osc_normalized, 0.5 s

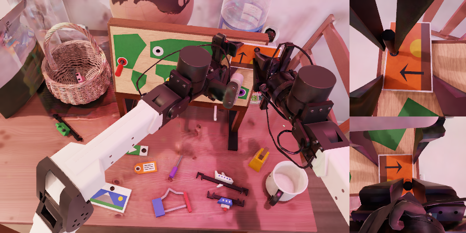R 459 -202 352, 94 27 -20, 23 -9 97, 14. L 487 -162 324, 68 -71 -19, -24 2 -97, 67. Camera 0 4 849, 52 -3 -85, -1 -100 3

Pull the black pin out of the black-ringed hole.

[-0.090, 0.009, 0.023, 0.000, 0.000, 0.000, 1.00, 0.000, 0.000, 0.000, 0.000, 0.000, 0.000, 0.38]
